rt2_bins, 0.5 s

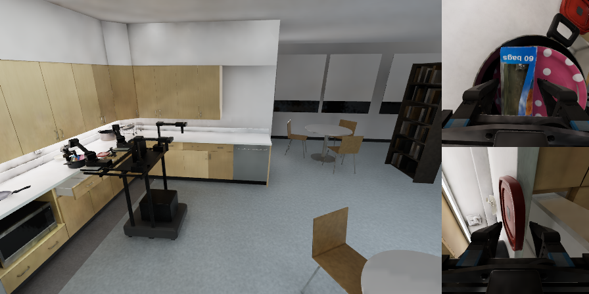R 336 -433 9, 94 12 -32, -32 -3 -95, 54. L 529 -56 92, -1 -60 -80, -85 -42 32, 75. Camera -1610 2239 1136, 10 -94 -33, -99 -11 0

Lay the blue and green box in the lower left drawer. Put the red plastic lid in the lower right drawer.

0 126 127 128 128 127 130 255 127 127 128 128 128 128 184
